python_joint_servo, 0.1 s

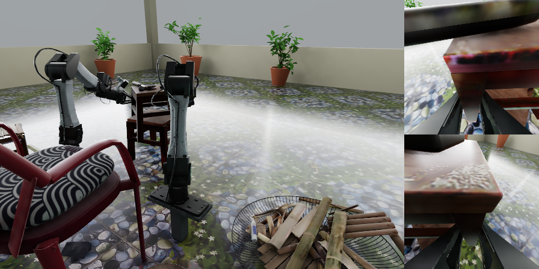R joints 30 113 84 0 -20 -15, 464 43 332, 54 71 -46, 81 -58 7, 29. L joints 26 93 55 2 56 33, 421 336 327, 76 -55 -33, -59 -80 -3, 29. Camera -529 -705 661, 79 49 -37, 52 -85 0
right.servo_j([0.520, 1.970, 1.461, -0.001, -0.348, -0.266])
right.gripper.move(0.029)
left.servo_j([0.447, 1.627, 0.960, 0.029, 0.975, 0.578])
left.gripper.move(0.029)

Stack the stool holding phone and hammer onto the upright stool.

right.servo_j([0.522, 2.051, 1.410, 0.168, -0.362, -0.254])
right.gripper.move(0.000)
left.servo_j([0.453, 1.699, 0.917, 0.156, 0.961, 0.600])
left.gripper.move(0.000)
